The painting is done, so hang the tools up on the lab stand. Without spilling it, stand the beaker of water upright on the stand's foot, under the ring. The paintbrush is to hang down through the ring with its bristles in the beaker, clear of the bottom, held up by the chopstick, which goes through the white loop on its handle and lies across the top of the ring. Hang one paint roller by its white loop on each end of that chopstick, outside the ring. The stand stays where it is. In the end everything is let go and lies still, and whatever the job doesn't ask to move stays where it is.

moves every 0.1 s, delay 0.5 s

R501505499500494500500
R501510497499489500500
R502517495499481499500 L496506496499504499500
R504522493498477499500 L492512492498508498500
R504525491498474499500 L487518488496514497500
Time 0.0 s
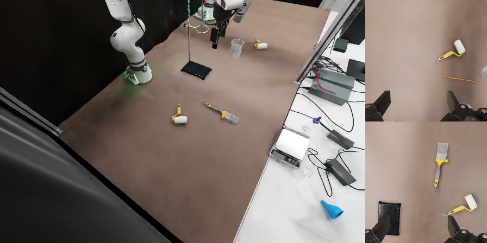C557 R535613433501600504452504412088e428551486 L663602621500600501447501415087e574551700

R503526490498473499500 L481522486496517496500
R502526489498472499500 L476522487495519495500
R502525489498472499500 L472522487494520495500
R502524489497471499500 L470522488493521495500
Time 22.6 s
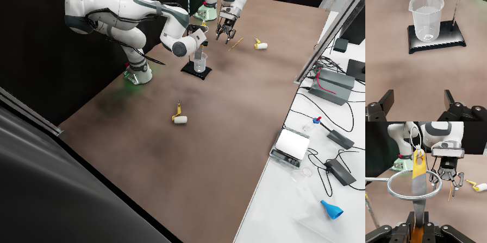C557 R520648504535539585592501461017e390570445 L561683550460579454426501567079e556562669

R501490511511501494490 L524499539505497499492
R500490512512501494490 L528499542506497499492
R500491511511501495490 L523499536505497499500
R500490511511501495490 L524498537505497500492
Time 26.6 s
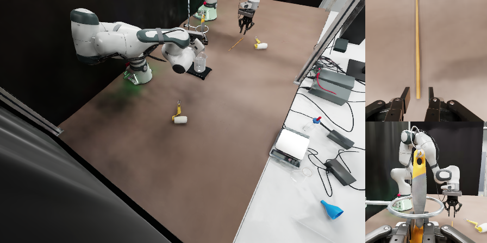C557 R522641510540499591591501460017e389594425 L617702610484597483426499567032e569556682

hold
hold
hold
hold
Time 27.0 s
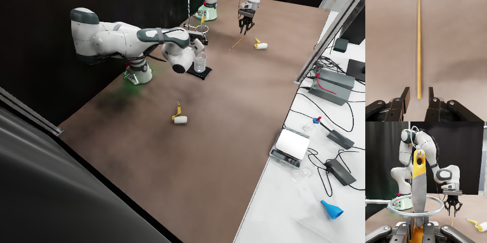C557 R522641510540500591591501460017e389594426 L617703610484597482424499565032e569556681

hold
hold
hold
hold
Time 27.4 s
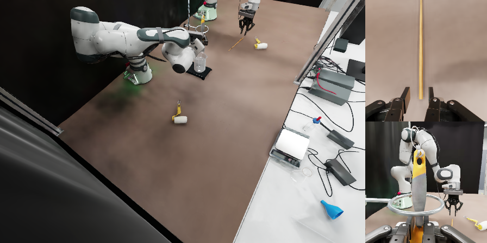C557 R522642510540500592592500460017e390593426 L618703609484597482424499565032e570557680

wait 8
L500508501
L501516502
L502522502
L503523504
L504524503
L504522501
L504520499
L505518498
L505517497
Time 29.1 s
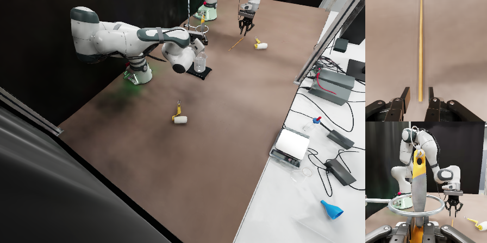C557 R522642510540500592592500460017e390593426 L618705609483597480424500565032e570558679

L505516497
L505516497
L505516498
L505514498
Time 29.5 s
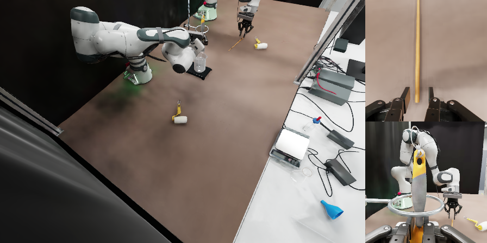C557 R522642510540500592592500460017e390593426 L617709610483597481424499565032e570559676

L505512498
L505510498
L505508497
L504507498
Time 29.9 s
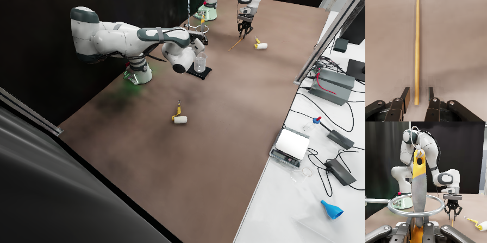C557 R522642510540500592592500460017e390593426 L617712610483597481424499565032e571561674

L503506499
L502503499
L501503501
L500503502
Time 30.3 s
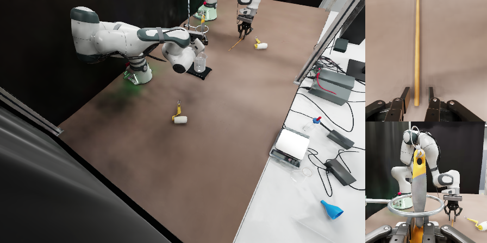C557 R522642510540500592592501460017e390593426 L617713610483597481424499565032e571561673

L500503502
L499503502
L499503502501500500468
L499503502501500500468
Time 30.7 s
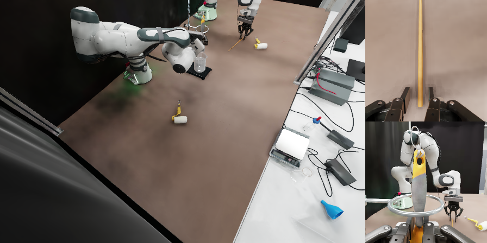C557 R522642510540500592592501460017e390593426 L619714609484597482424500565032e572562671

L499503502501500500468
L498503504501500500484
L498503504501500500493
L498503504501500500493
L497503504501500500493
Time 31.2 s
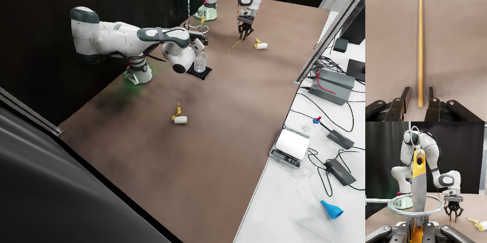C557 R522642510540500592592501460017e390593426 L619714609484597481424500565023e572563671

L498503504
L497503504
L497503504
L497503504
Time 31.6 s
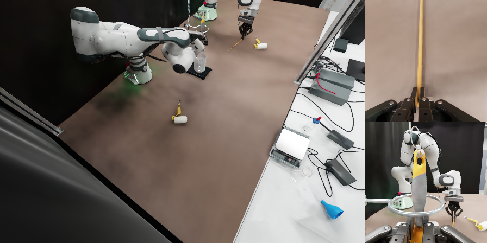C557 R522642510540500592592501460017e390593426 L619714608484597481424500565006e572562671

L497486504
L497468504
L495444503
L491421501500498501493
L486429501499498503493
L470426500497496504493
L459429502498496504493
L447429498499494504493
L454445501499496504493
L450445500498495504493
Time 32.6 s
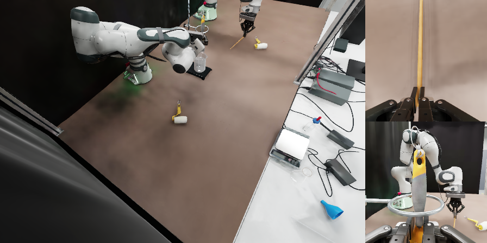C557 R522642510540500592592501460017e390593426 L622708608487598484425501566006e571560675

L449445500499494503493
L443439496499493503493
L438433493498493503493
L438430493498493502493
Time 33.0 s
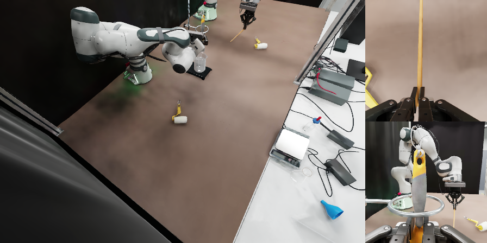C557 R522642510540500592592501460017e390593426 L616689603487597482423501563006e568553690

L441430494498493502493
L444430494499493502493
L448431493499492501493e489500539
L450431492500492500493e489500532
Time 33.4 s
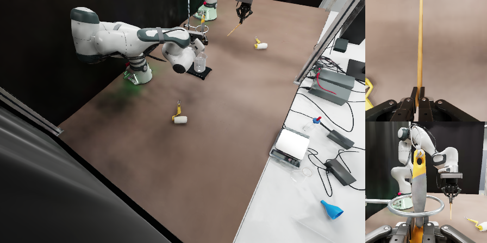C557 R522641510540500592592501460017e390593426 L602672597486597480419500558006e566549704

L453432491500492499493
L456433492501492499493
L459433491500491499493
L460433490500491498493
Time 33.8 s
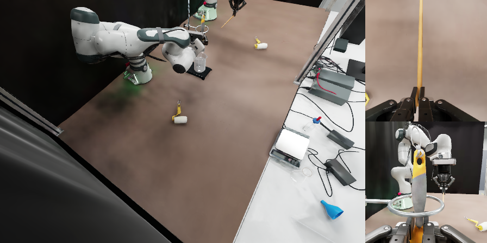C557 R522641510540500592592501460017e390593426 L584654591484596476415500553006e563548715

L466444487500492498493
L470454485501493498493
L475463482501494498493
L485475485502495497493
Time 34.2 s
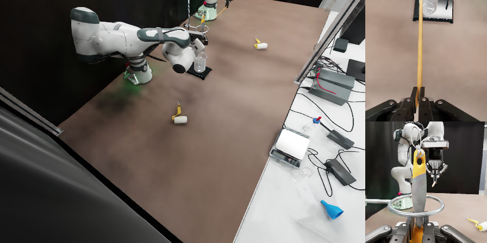C557 R522641510540500592592501460017e390593426 L567636585483595474413498548006e560548719

L488484480502495497493
L490490478503496497493
L491492478502496497493
L493491480502496496493
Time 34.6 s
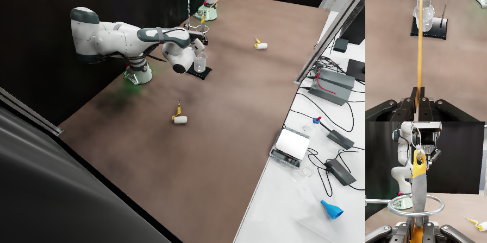C557 R522641510540500592592501460017e390593426 L554621579484594471410498544006e558548719

L495490484502496496493
L498489489502496496493
L500489493502497497494
L501490495501497497493
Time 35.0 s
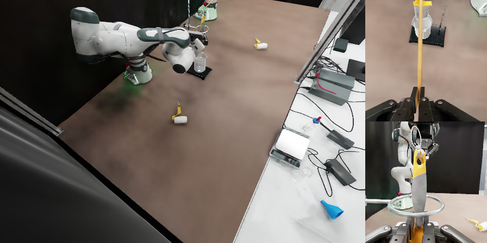C557 R522641510540500592592501460017e390593426 L548617573484594471410498543006e557548714

L502490496501497497493
L501491496501496497493
L500491495501496497493
L500491496501496497493
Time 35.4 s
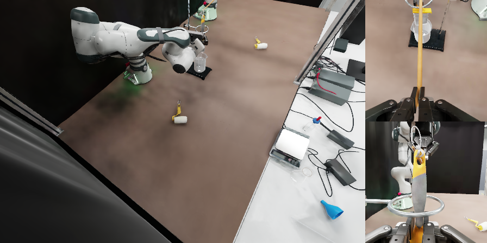C557 R522641510540500592592501460017e390593426 L544617567484594471409497542006e557548707

L502491498501497496493
L504490500501497496493
L505490502501497496493
L506490504501497496493
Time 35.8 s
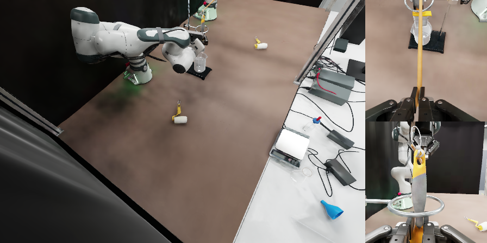C557 R522642510540500592592501460017e390593426 L543617564484594471409497542006e556548705

L506490504501497496493
L506490505501497496493
L504491504501497497493
L503493504
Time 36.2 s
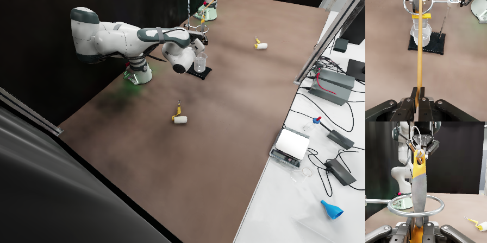C557 R522642510540500592592501460017e390593426 L542617562484594472409497542006e556549703

L503496504
L503499503
L502500503
L501500503
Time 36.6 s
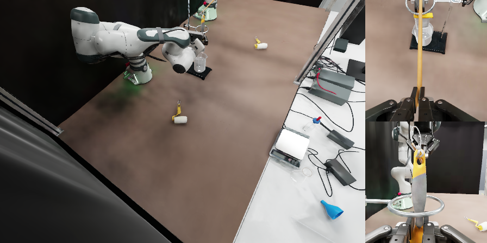C557 R522642510540500592592501460017e390593426 L543616562486595472409499542006e556549703

L500500503
L500500503
L500500503
L500500503
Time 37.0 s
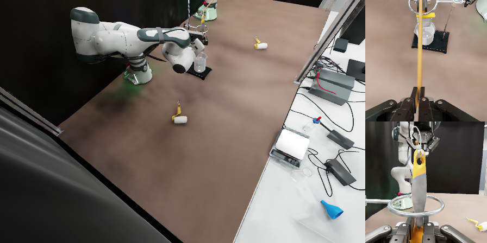C557 R522642510540500592592501460017e390593426 L543615563488595472408500540006e556549703

L500501503
L500502502
L500502502
L500502501
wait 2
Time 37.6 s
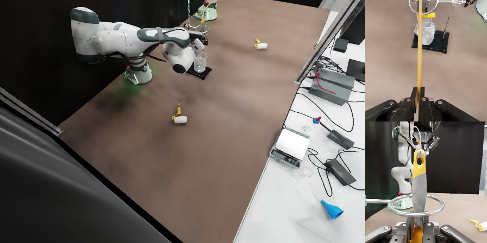C557 R522642510540500592592501460017e390593426 L544614563488595472408500540006e556549703

hold
hold
L499501496
L499502493
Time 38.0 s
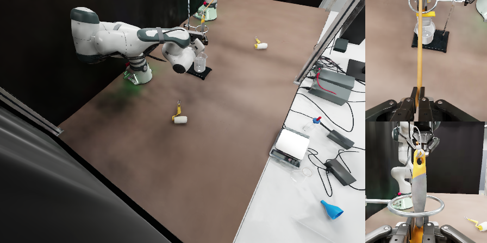C557 R522642510540500592592501460017e390593426 L544615563488595473408500540006e556548703

L498502490
L497503487
L495502484
L495502481
L495503482
L495502480
L495501477
L496500478
L495500477
L495500476
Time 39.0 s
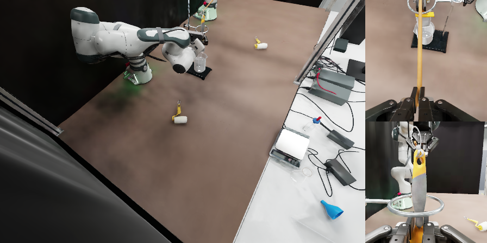C557 R522642510540500592592501460017e390593426 L543615563488595472408500540006e556548703

L495500478
L496501480
L497501483
L498501484
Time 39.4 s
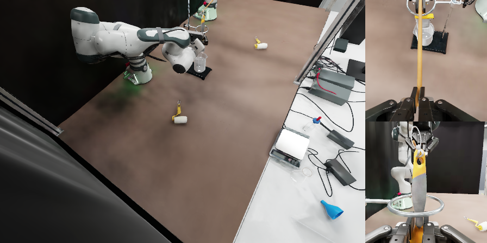C557 R522642510540500592592501460017e390593426 L542615562488595472409500540006e556549702

L498501485
L498501485
L498500486
L498500489
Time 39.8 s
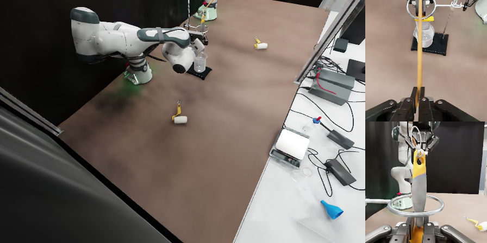C557 R522642510540500592592501460017e390593426 L541615560488595472409500540006e556549700

L499499493
hold
L501498503
L501498506
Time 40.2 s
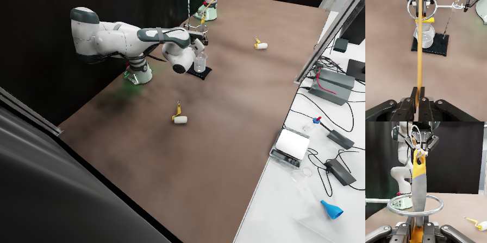C557 R522642510540500592592501460017e390593426 L541615558488595472408500540006e556549699

L501498506
L501499505
L501499505
L502498505
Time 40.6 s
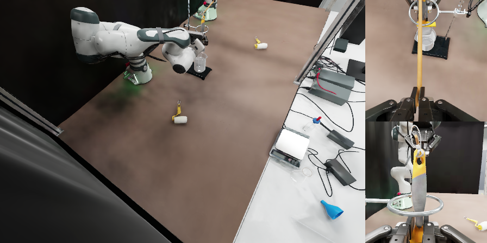C557 R522642510540500592592501460017e390593426 L541616555488595472408500540006e555550695

L502499505
L502499504
L501500504
L500502503
L500503503
L500503502
